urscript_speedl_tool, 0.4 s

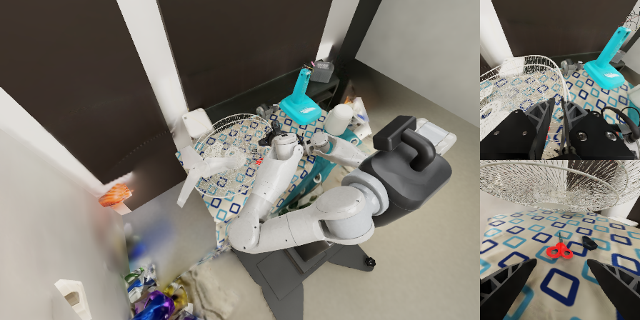R 170 963 628, -89 44 -6, -7 -1 100, 82. L 141 775 636, -7 61 79, 97 -13 19, 11. Camera 996, 0 84 54, 100 0 0

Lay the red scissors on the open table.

speedl(in_tool([0.004, -0.001, 0.011, 0.00, 0.00, 0.00]), a=5) # right
rq_move(1) # right
speedl(in_tool([0.000, 0.000, 0.000, 0.00, 0.00, 0.00]), a=5) # left
rq_move(255) # left
